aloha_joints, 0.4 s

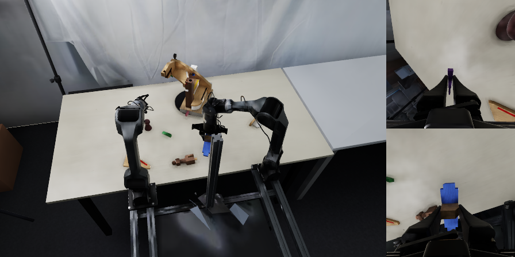R joints 50 98 -64 5 62 68, 187 -50 112, -1 2 -100, -35 -94 -1, 36. L joints -9 109 -61 45 46 4, 378 351 70, 24 49 -84, -63 -57 -52, 9. Camera -560 166 1146, 62 -12 -78, -18 -98 0
[-0.160, 1.898, -1.071, 0.780, 0.810, 0.067, 0.09, 0.879, 1.708, -1.125, 0.091, 1.079, 1.186, 0.37]

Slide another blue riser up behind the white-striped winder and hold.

[-0.080, 2.057, -1.145, 1.073, 0.762, -0.407, 0.00, 0.854, 1.720, -1.204, 0.107, 1.125, 1.478, 0.25]
